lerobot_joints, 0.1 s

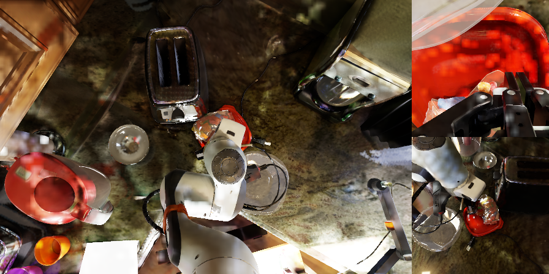R joints 0 2 -13 -150 12 167 -32, 481 -117 34, 23 -2 -97, -12 99 -5, 7. Camera 384 -60 996, 13 -4 -99, -25 -97 0
{"j1.pos": 0.4, "j2.pos": 1.9, "j3.pos": -13.2, "j4.pos": -150.1, "j5.pos": 11.6, "j6.pos": 167.4, "j7.pos": -31.7, "grip.pos": 7}

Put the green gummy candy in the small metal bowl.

{"j1.pos": 0.3, "j2.pos": 0.1, "j3.pos": -13.6, "j4.pos": -150.4, "j5.pos": 9.2, "j6.pos": 165.6, "j7.pos": -29.6, "grip.pos": 0}
